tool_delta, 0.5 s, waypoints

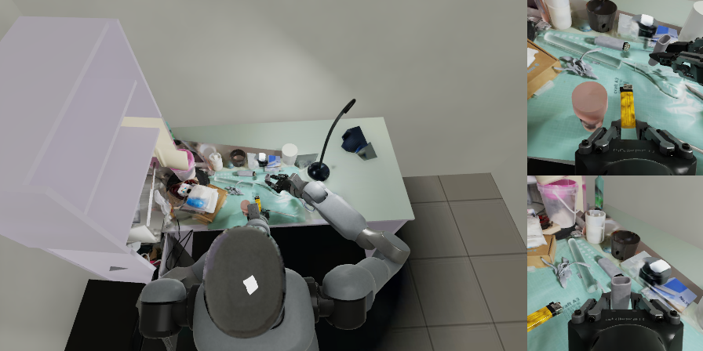R -7 1274 722, -64 54 55, 61 -9 79, 29. L -47 1288 570, 0 77 64, 98 -12 13, 22. Camera 1335, -2 86 50, 100 2 0

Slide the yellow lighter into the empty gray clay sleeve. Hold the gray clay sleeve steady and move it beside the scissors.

R501493498487513475472 L532518465488478467478
